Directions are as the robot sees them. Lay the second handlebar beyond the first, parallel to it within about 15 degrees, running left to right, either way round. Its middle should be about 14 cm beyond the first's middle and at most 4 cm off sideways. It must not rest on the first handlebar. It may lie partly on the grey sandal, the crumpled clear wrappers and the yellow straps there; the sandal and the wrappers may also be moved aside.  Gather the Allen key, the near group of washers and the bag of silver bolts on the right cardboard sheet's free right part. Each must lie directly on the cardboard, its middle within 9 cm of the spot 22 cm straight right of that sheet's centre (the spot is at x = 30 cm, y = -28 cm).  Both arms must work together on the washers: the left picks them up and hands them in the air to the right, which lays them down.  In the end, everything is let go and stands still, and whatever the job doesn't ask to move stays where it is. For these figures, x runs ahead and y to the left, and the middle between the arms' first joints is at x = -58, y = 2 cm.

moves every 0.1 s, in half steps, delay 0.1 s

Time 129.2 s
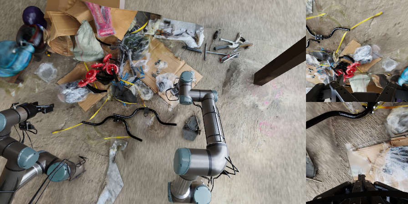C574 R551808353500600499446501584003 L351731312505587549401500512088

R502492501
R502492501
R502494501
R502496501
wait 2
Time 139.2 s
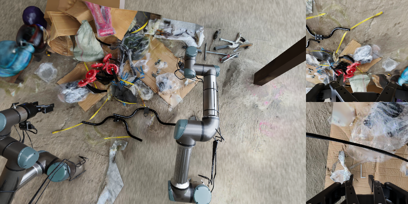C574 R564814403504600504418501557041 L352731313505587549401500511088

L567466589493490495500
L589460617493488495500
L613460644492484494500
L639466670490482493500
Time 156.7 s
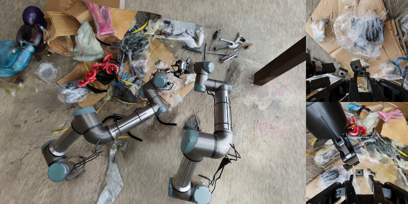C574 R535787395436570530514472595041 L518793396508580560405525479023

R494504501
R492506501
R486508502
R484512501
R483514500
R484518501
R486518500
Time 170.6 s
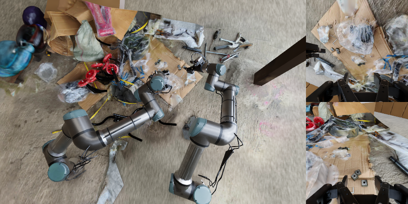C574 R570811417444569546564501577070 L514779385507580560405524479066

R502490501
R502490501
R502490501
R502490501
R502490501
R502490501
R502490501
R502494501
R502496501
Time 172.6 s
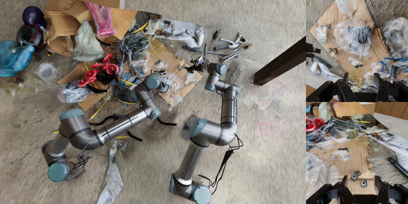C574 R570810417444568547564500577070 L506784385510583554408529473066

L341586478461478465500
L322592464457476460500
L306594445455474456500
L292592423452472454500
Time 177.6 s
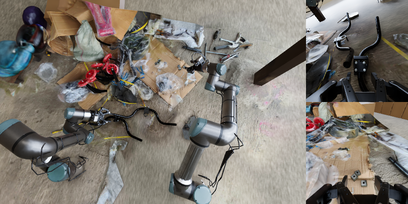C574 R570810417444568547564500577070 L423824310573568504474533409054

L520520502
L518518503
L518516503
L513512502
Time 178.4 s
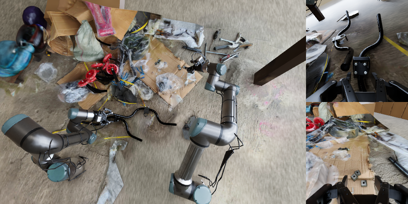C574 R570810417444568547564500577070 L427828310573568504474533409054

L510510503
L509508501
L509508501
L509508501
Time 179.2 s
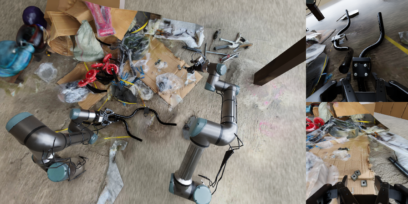C574 R570810417444568547564501577070 L428830310573568504474533409054

L506506502
L508506503
L508508503
L508508503
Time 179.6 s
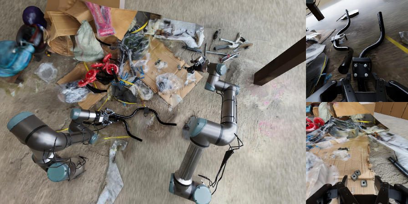C574 R570810417444568547564501577070 L429830310573568504474533409054

L506506502
L504504501
L504502501
L502502501
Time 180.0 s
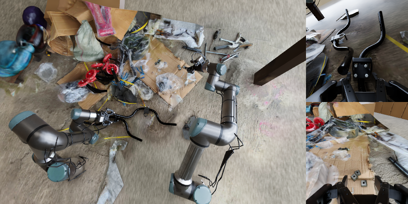C574 R570810417444568547564501577070 L430831310573568504474533409054

hold
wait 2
L502502501500500500460
L502500501500500500460
L502500501500500500460
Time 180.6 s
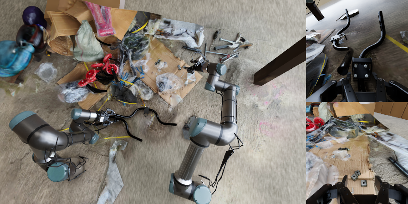C574 R570810417444568547564501577070 L430831310573568504474533409054

hold
L500500500500500500460
L500500500498500499461
L500500500498500499461
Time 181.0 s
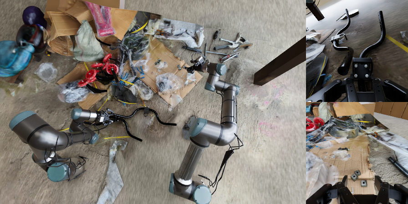C574 R570810417444568547564501577070 L430831310573568504474533409039

L500500500498500499461
hold
hold
hold
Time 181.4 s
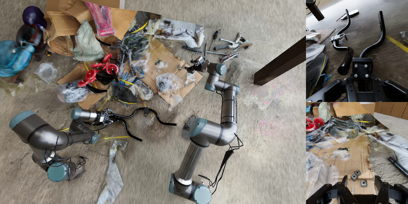C574 R570810417444568547564501577070 L430831310573568503474533409039

hold
L492494494
L484486491
L475478487
L470472484
L468468482
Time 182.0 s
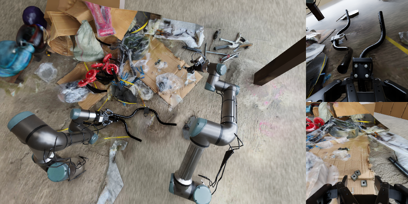C574 R570810417444568547564501577070 L428830309573568503474532409039

L474474484
L478472487
L479468488
L479462488
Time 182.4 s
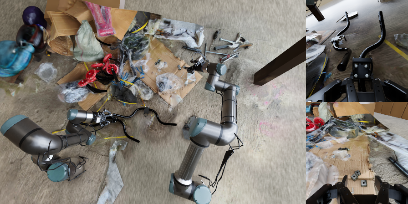C574 R570810417444568547564501577070 L425826307573568503474532409039

L478458489
L476456488
L476456488
L478456487
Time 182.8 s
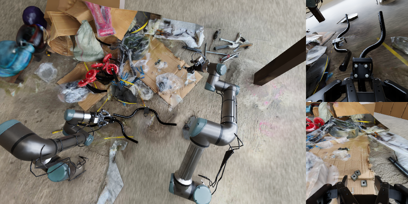C574 R570810417444568547564501577070 L422822306573568503474532409039

L479460488
L484458491
L489454492
L492452494
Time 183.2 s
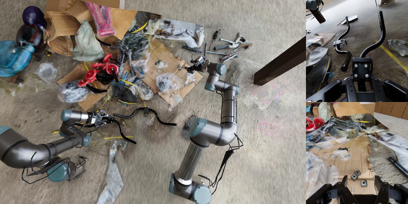C574 R570810417444568547564501577070 L420817305573568503474532409039

L493450495
L495448497
L496448499
L497446500
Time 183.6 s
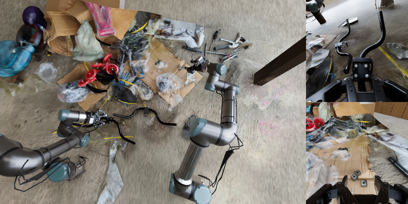C574 R570810417444568547564501577070 L419812304573568503474532409039

L497450500
L498450499
L500450500
L500448500
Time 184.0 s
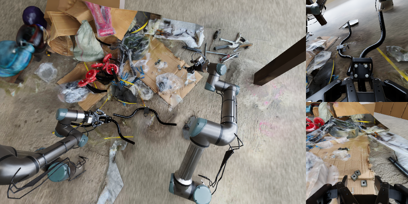C574 R570810417444568547564501577070 L419806304573568503474532409039

L500448500
L500446500
L500446500
L502446501
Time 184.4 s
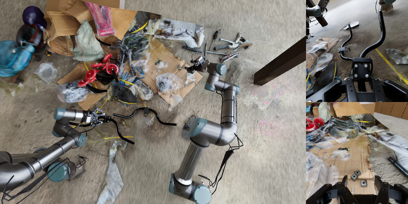C574 R570810417444568547564501577070 L419800304573568503474532409039

L502450501
L502450501
L500450500
L500450500
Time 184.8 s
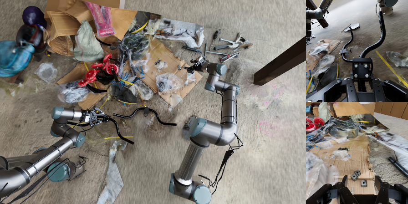C574 R570810417444568547564501577070 L419794304573568503474532409039

L500448500
L500456500
L502466501
L502478501
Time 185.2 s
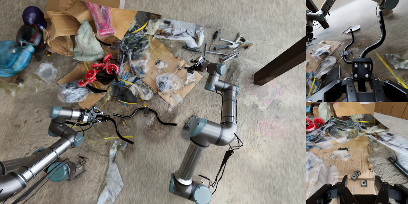C574 R570810417444568547564501577070 L419789304573568503474532409039

L502486501
L500492500
L500494500
L500496500
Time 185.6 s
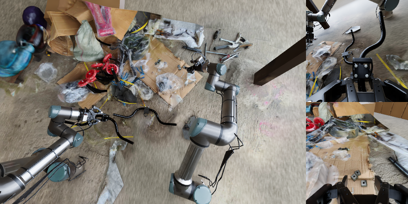C574 R570810417444568547564501577070 L419788304573568503474532409039

L500496500
L502496501
L502496501
L502496501
L502496501
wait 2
L507496510
L530496541506500502490
L564500582509498504490
L607506633513496506490
L653518678517492507490
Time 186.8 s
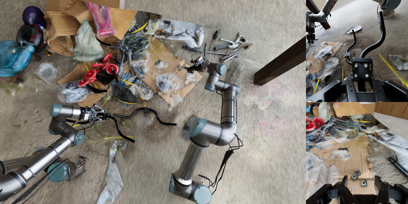C574 R570810417444568547564500577070 L424787310573568505474535410039

L697536709520490507490
L665534669515490506490
L690552674518490506490
L710572674519488504490
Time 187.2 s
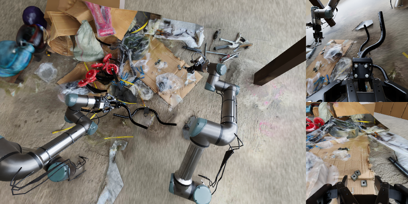C574 R570810417444568547564500577070 L444790333570570513476541412039

L671562636516490502490
L691580638517490500490
L696592628518488498490
L701604618517488497490
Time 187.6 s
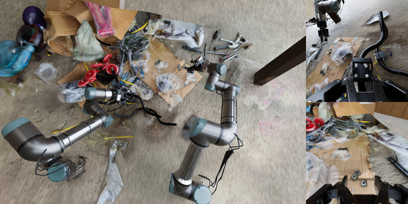C574 R570810417444568547564500577070 L467798351569569521479547414039

L686602601515488496490
L647586573512490496490
L598562545507494497490
L556538525
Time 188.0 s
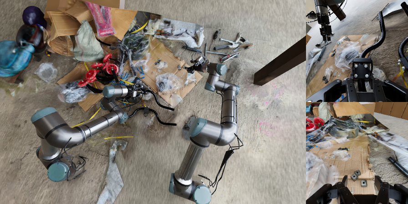C574 R570810417444568547564500577070 L488809362569567529484553416039

L528522513
L513512506
L505508503
L502506501
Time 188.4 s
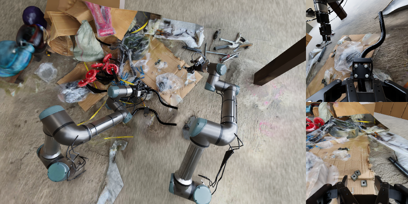C574 R570810417444568547564500577070 L492811364569566529485553417039

L500504500
hold
hold
hold
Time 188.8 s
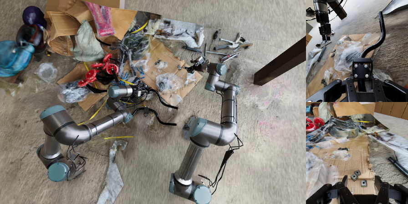C574 R570810417444568547564500577070 L492811364569566529485553417039

hold
L499512502
L499524502
L499536502
L499538502
L499542502
L499544502
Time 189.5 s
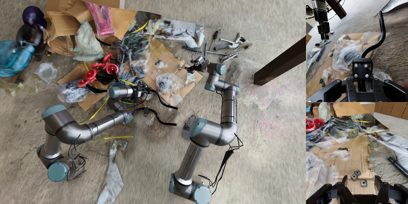C574 R570810417444568547564500577070 L492815364569566529485553417039

L499548502
L499538502
L499532502
L499526502
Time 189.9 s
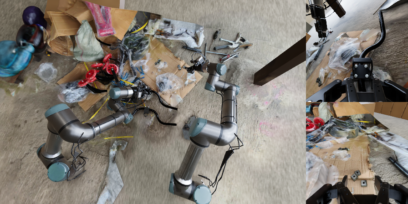C574 R570810417444568547564500577070 L492820364569566529485553417039

L499522502
L499522502
L499516502500500500517
L499510502500500500517
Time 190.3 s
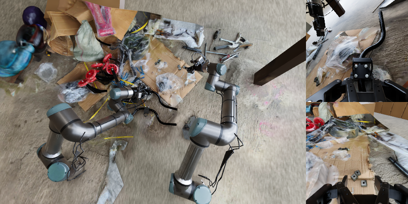C574 R570810417444568547564500577070 L492823364569566529485553417039

L499506502500500500517
L499504502500500500517
L499502502500500500517
hold
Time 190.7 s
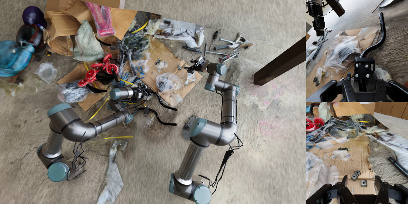C574 R570810417444568547564500577070 L492823364569566530485553417056

hold
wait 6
L493492495
L486484492
L478474489
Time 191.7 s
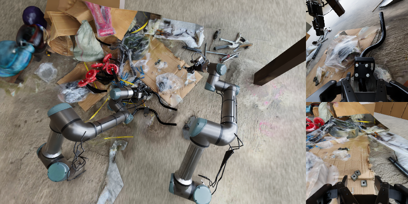C574 R570810417444568547564500577070 L491824364569566529485553417056

L472466487
L470462486
L474468489
L475464490
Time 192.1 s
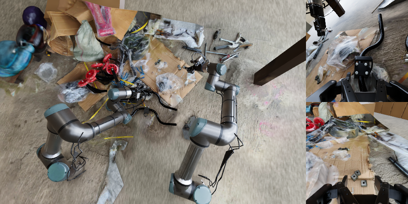C574 R570810417444568547564500577070 L489821363569566529485553417056

L478462489
L478458489
L478454489
L478454489
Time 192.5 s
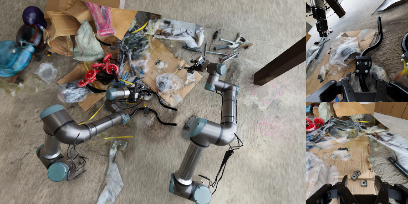C574 R570810417444568547564500577070 L486816362569566529485553417056

L477452491
L477452491
L478452489
L480452491
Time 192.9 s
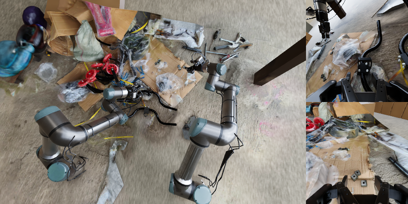C574 R570810417444568547564500577070 L483811361569566529485553417056

L481450492
L483450493
L486448492
L487454494
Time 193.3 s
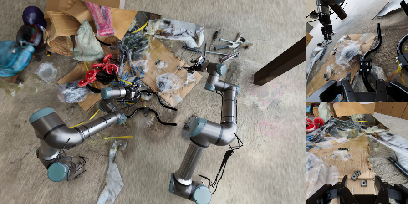C574 R570810417444568547564500577070 L481805360569566529485553417056

L489464495
L493476495
L495486497
L497490498
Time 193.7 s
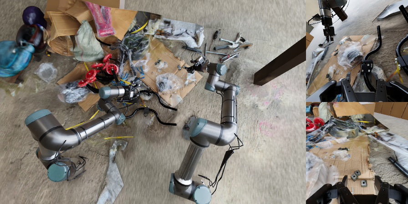C574 R570810417444568547564500577070 L480802359569566529485553417056

L498494499
L498494499
L498496499
L498496499
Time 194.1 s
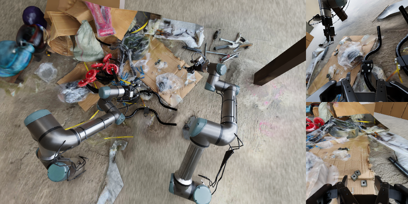C574 R570810417444568547564500577070 L480801359569566529485553416056

L498496499
L498496499
L498496499
L500496500
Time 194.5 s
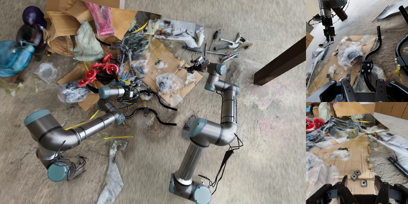C574 R570810417444568547564500577070 L480801359569566529485553417056

hold
hold
hold
hold
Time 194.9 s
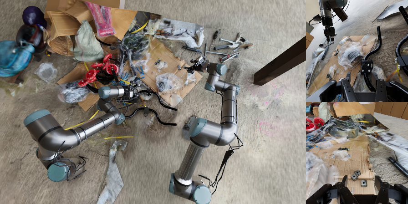C574 R570810417444568547564500577070 L480801359569566529485553417056

done
